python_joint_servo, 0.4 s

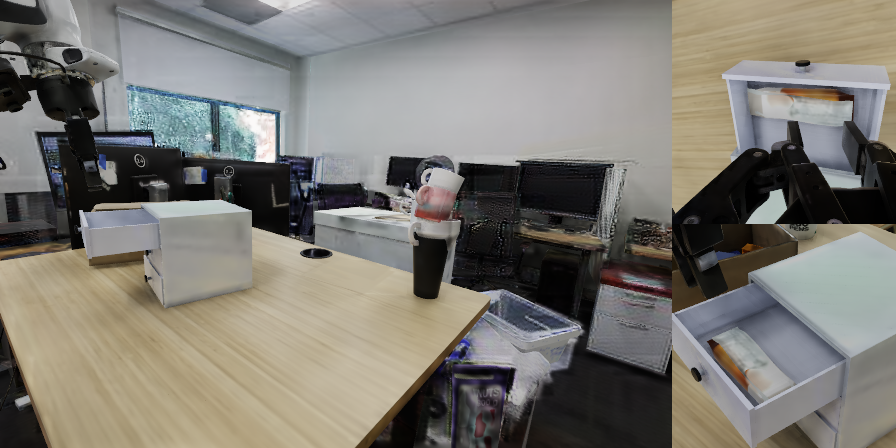R joints -7 -38 26 -145 -3 110 32, 356 73 212, 6 -31 -95, 29 91 -28, 35. Camera 145 -593 277, 80 57 -21, 59 -81 5
arm.servo_j([-0.126, -0.660, 0.454, -2.528, -0.059, 1.912, 0.564])
arm.gripper.move(0.035)

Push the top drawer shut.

arm.servo_j([-0.132, -0.676, 0.454, -2.537, -0.042, 1.916, 0.538])
